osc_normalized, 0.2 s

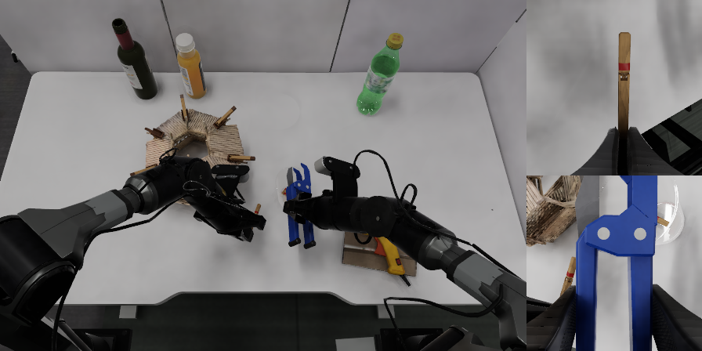R 258 -80 137, 34 52 -79, 3 -84 -54, 47. L 218 26 99, -17 -40 -90, -26 -86 43, 6. Camera -5 -8 859, 42 0 -91, 1 -100 0

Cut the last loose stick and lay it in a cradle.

[0.000, 0.000, 0.000, 0.000, 0.000, 0.000, 0.07, 0.070, -0.064, 0.086, -0.053, 0.118, 0.184, 1.00]
